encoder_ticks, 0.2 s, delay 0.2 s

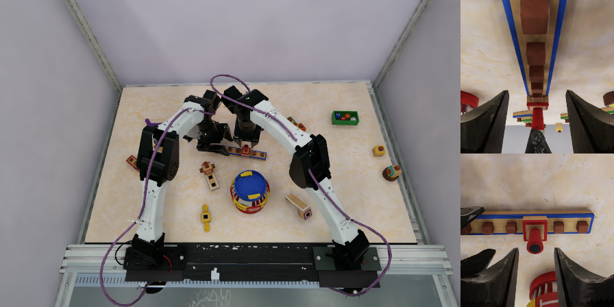R joints 39 143 142 -78 13 49, 393 1 79, 25 -6 -97, -20 -98 1, 40. L joints -21 131 107 -63 14 -99, 403 77 38, -5 -25 -97, 98 -20 0, 62. Camera -157 25 959, 50 4 -87, 1 -100 -4
2496,3680,3660,1158,2192,2610,40,1813,3536,3261,1332,2206,919,62

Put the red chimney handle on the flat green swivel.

2497,3658,3557,1253,2192,2610,39,1795,3552,3237,1387,2207,899,62
